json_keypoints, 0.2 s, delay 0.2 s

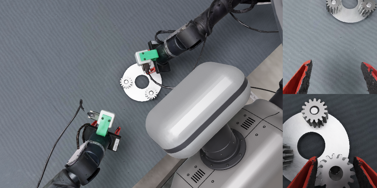R 349 -96 54, 26 50 -83, 89 -47 0, 42. L 282 142 123, 25 -50 -83, -89 -45 0, 62. Camera 151 125 1207, 12 -12 -99, -69 -72 0
{"right": {"points": [317.4, -155.5, 153.5, 321.7, -81.6, 54.1, 376.7, -110.5, 54.4]}, "left": {"points": [252.3, 202.4, 221.9, 245.7, 123.7, 122.7, 319.3, 160.7, 122.5]}}

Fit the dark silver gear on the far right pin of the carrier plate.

{"right": {"points": [317.0, -155.3, 145.4, 340.2, -91.3, 46.0, 357.8, -100.7, 46.2]}, "left": {"points": [252.7, 204.3, 221.6, 245.8, 125.3, 122.3, 320.3, 163.0, 122.2]}}
